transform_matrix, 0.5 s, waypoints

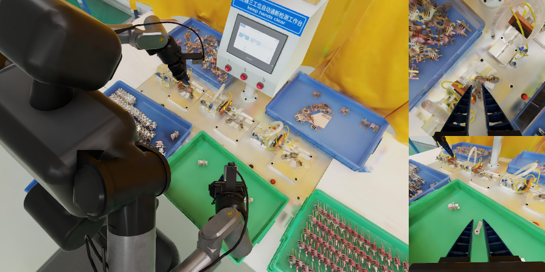R 264 -279 66, 62 49 -61, 61 -79 -1, 21. L 524 124 65, 26 -28 -92, -73 -68 0, 22. Camera -58 -435 959, 39 31 -86, 62 -78 0
right matrix: 0.487 0.613 0.622 0.264 0.368 -0.790 0.490 -0.279 0.792 -0.009 -0.611 0.066; gripper: 0.021
left matrix: 0.630 -0.731 0.263 0.524 -0.674 -0.682 -0.284 0.124 0.387 0.002 -0.922 0.065; gripper: 0.022

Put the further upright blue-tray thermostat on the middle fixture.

right matrix: 0.488 0.685 0.541 0.268 0.461 -0.729 0.506 -0.185 0.741 0.003 -0.671 0.091; gripper: 0.022
left matrix: 0.628 -0.731 0.267 0.487 -0.674 -0.683 -0.282 0.148 0.389 -0.003 -0.921 0.122
